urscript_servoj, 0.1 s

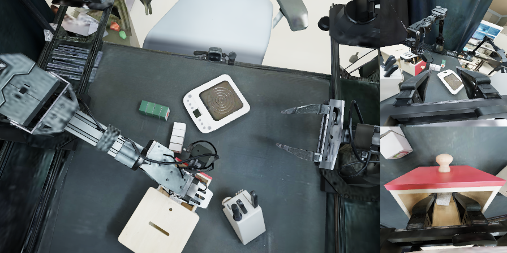R joints -20 29 -2 0 62 -88, 157 -30 33, 1 0 -100, 35 94 0, 39. L joints -6 -49 78 -13 -25 -9, -9 180 227, -2 -100 -9, -94 -1 35, 65. Camera 178 -6 745, -29 -4 -96, -16 99 0
servoj([-0.3464, 0.5085, -0.0411, -0.0056, 1.0906, -1.5322]) # right
rq_move(103) # right
servoj([-0.1040, -0.8607, 1.3687, -0.2230, -0.4321, -0.1499]) # left
rq_move(2) # left

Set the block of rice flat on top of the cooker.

servoj([-0.3335, 0.4658, -0.0586, -0.0020, 1.1482, -1.5209]) # right
rq_move(144) # right
